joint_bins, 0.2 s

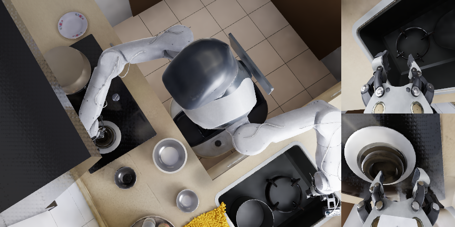R joints 14 -71 -36 -57 7 -16 58, 557 -186 225, 12 -1 -99, 81 -57 11, 80. L joints 0 77 33 -96 5 -5 -32, -220 676 246, 5 41 -91, 91 -40 -13, 49. Camera 299 158 1574, -11 -16 -98, -84 54 0

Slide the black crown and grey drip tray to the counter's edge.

137 139 125 93 126 145 130 170 128 128 128 128 128 128 128 106
